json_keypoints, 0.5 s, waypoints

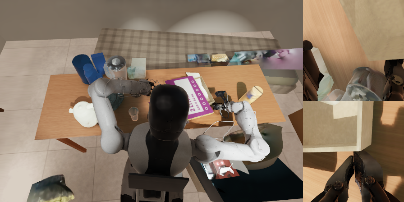R 412 -433 19, 38 48 -79, 40 -86 -33, 0. L 504 86 55, 47 -18 -86, -87 8 -49, 88. Camera -194 46 1203, 46 1 -89, 7 -100 2
{"right": {"points": [366.0, -490.4, 114.4, 407.9, -424.6, 22.7, 415.8, -441.8, 16.2]}, "left": {"points": [447.1, 106.7, 158.1, 457.1, 89.8, 28.0, 550.8, 81.2, 81.2]}}

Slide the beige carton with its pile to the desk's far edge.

{"right": {"points": [378.4, -495.4, 117.8, 422.6, -429.8, 26.9, 430.3, -447.3, 20.3]}, "left": {"points": [473.4, 95.5, 160.0, 485.9, 77.5, 30.2, 578.6, 70.4, 85.0]}}
